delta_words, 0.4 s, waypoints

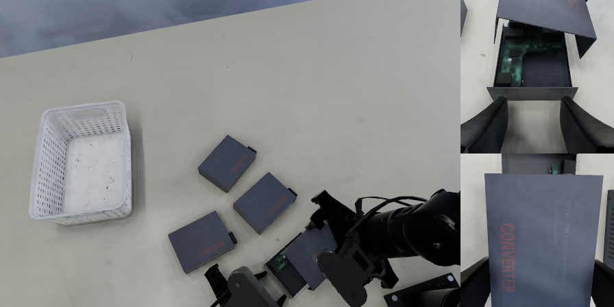R 163 564 128, -27 96 12, -62 -26 74, 74. L 65 600 61, 63 58 51, 63 0 -77, 40. Camera 620, 0 88 47, 100 0 0

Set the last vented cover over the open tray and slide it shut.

R left 2 down 4 near 2 tipaway 0 close 12 L right 0 tipaway 0 close 1
